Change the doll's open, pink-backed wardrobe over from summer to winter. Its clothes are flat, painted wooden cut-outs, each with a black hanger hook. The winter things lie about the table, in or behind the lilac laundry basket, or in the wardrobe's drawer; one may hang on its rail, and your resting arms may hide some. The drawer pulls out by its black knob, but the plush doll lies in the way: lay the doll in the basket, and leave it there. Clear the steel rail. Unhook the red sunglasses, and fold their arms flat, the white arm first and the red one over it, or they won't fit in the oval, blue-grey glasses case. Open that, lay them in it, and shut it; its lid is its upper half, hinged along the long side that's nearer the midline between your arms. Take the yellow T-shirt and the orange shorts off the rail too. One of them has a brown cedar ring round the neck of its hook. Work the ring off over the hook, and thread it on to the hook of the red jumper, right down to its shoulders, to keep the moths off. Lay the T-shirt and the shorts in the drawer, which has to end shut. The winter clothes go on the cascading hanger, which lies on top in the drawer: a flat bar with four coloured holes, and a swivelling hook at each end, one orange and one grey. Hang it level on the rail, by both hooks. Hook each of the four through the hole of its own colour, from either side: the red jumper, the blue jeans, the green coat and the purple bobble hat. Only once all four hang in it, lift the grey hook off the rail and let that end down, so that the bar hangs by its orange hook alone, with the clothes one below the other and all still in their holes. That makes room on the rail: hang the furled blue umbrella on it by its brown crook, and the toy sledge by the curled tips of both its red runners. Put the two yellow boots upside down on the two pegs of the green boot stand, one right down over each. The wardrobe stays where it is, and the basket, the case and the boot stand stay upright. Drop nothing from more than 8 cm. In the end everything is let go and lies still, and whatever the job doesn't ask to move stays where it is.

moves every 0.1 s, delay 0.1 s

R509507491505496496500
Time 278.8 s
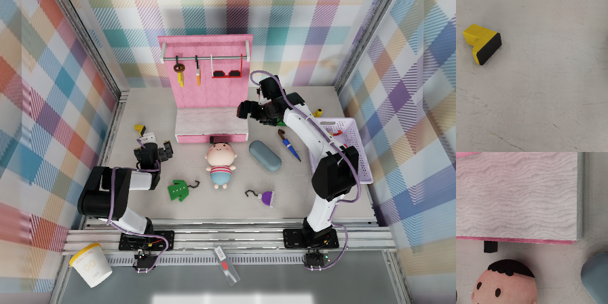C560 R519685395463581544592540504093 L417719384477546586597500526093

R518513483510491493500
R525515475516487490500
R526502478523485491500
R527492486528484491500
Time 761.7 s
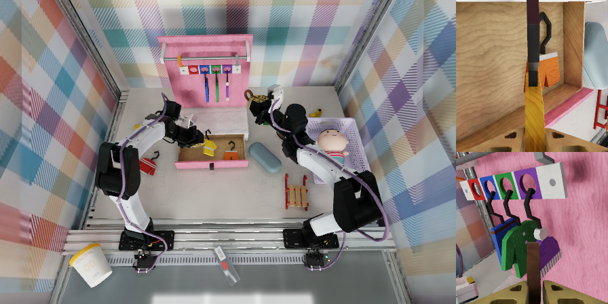C560 R516655395435496576574521564007 L472708379567573511574433494010

R500499498 L502504495497500499492
R500498498 L501504495
R500499498 L501504495
R499499498 L501504495
R500499498 L501504495
R500499498 L501504495
R500499498 L501503496
R499499498 L501502497
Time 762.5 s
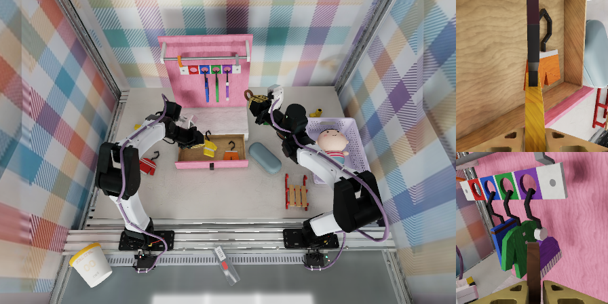C560 R516655395435496576574521564007 L472709378568573510573432496010

R499499498 L501501498
R500499498 L501501499
R500499498
R500499498
R500498498
R500498498
R500498498
R500498498 L500509500497500500492
R500499498 L499516501495499501492
L499516501495499501492
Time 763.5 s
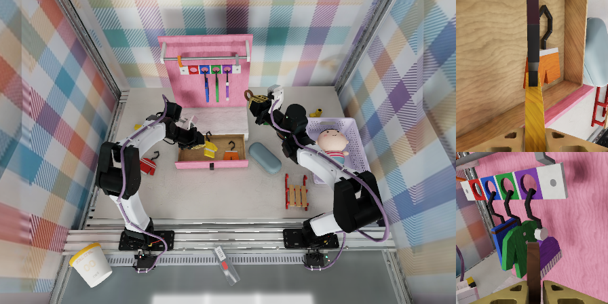C560 R516655394435496576574521564006 L473711377568573507573432498010

L499514502496499501492
L499510503498499500492
L499508503498499500492
L499508503
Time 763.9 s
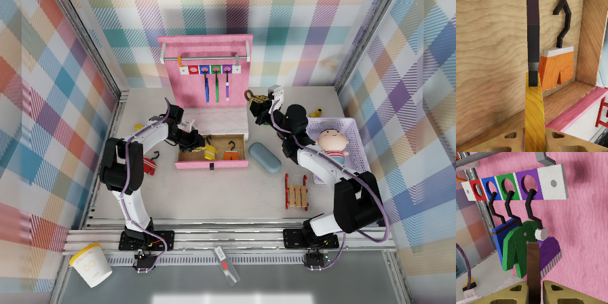C560 R516655394435496576574521564007 L473715377567574504574433501010

L499508502498499501492
L499506502
L499507502498500501492
L499507502
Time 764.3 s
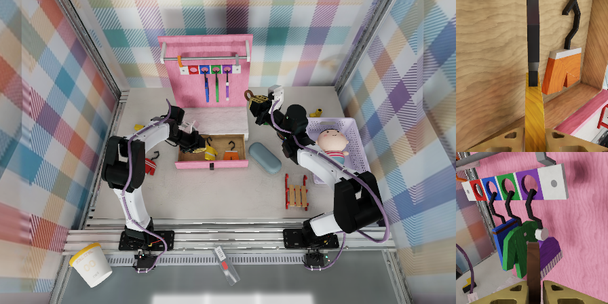C560 R516655394435496576574521564007 L473718377567574503574433503010

L499506503
L499501503
L499500503
L498501503
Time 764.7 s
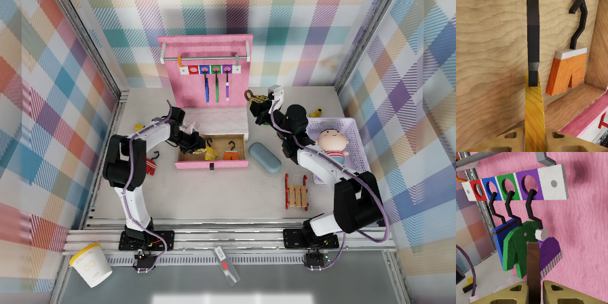C560 R516655394435496576573521564006 L473720377567574502574433504010

L498501503
L498500503
L498501503
L498500503
L498500503
L498500503
L498500503
L498500503
L498500503
L499500503
L499500503
L499500502
L499500502
L499500502
L499500502
L499500502
L499500502
L499500502
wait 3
L499500501500500501522
L499500501500500501522
L499500500500500501517
hold
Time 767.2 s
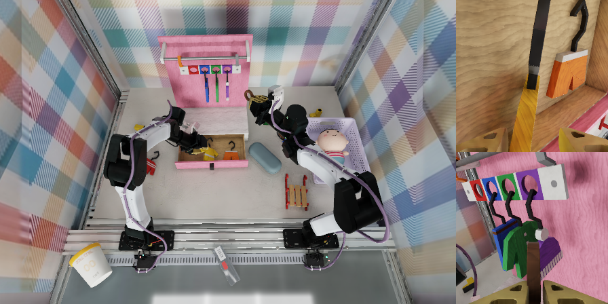C560 R516655394435496576573521564007 L473720378567574501574433504030

L500498500
L500498500
L500498500
L499497500
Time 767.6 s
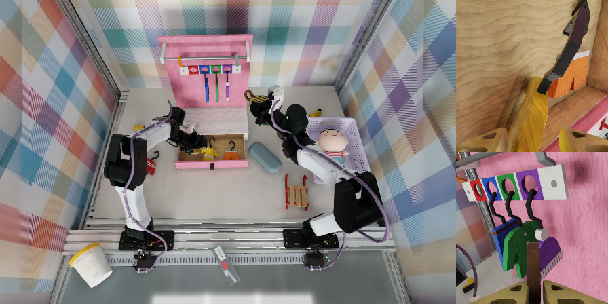C560 R516654394435496576573521564007 L473720378567575502575433504030

L499497500
L500497500
L500498499
L500498499
L499498499
L499498499
L499498499
L500498499
L500498499
L500498499
L499498499
L499498499
L499498499
L500498499
L500498499
L500498499
L500498499
L500498499
L500498499
L500498499
L499498500
L500498500
L500498500
L500498500
L500498500
L500498500
L500498500
L500498500
L500498500
L500498500
L500498500
L500498500
L500498500
L500498500
L500498500
L500498500
hold
hold
L500498500
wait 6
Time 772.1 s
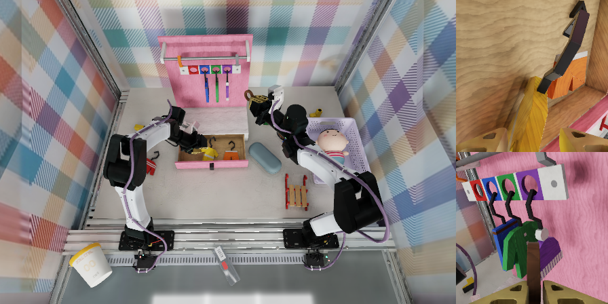C560 R516654394435496576573521564007 L473720378567575502574433503030

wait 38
L500500500
hold
hold
L499500500
hold
L493504499
L489507499500501500500
L484508498
L481509498499501501500
L480507496
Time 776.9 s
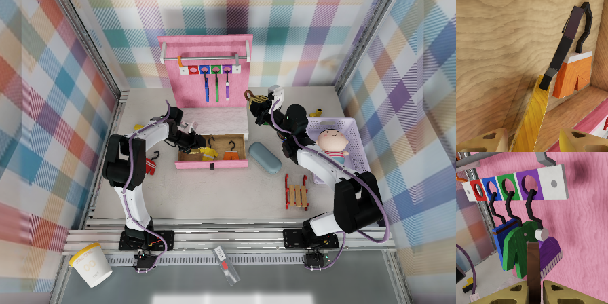C560 R516654394435496576573521564006 L469721379566575503575434502030

L481505495
L480500494
L480495494
L482471494
